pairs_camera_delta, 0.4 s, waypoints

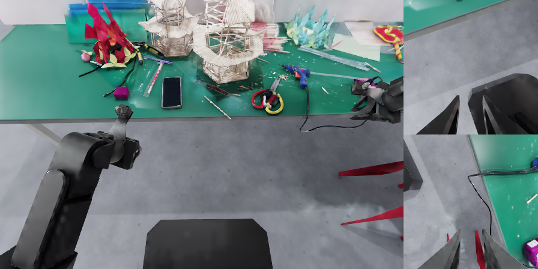R 469 -64 547, -17 24 96, 31 -91 29, 27. L -189 41 498, 15 6 99, 95 27 -16, 29. Base. Camera 549, 0 -50 -87

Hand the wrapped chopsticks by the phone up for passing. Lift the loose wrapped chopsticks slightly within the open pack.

R: position x=+0 y=+0 z=+0 rotation rx=+0.1 ry=-0.3 rz=+0.1 grip=+2 | L: position x=-1 y=+0 z=+0 rotation rx=+0.0 ry=-0.2 rz=+0.0 grip=+1 | base forward=+20 left=-4 turn_left=+0.5
